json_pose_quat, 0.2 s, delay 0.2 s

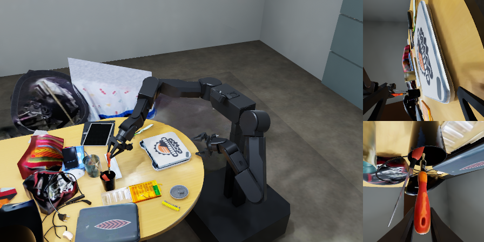R 816 -61 188, 78 25 -58, -29 96 3, 21. L 335 -17 75, 61 -74 -28, -18 21 -96, 98. Base. Camera 1183 1218 1272, -43 -70 -56, -85 52 0
{"right": {"position": [0.816, -0.061, 0.188], "rotation": [0.451, -0.122, 0.880, 0.080], "gripper": 0.021}, "left": {"position": [0.335, -0.017, 0.075], "rotation": [0.202, -0.270, 0.753, -0.565], "gripper": 0.098}, "base": [0.000, 0.000, 0.000]}

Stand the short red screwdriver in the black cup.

{"right": {"position": [0.813, -0.062, 0.138], "rotation": [0.443, -0.123, 0.885, 0.079], "gripper": 0.000}, "left": {"gripper": 0.100}}
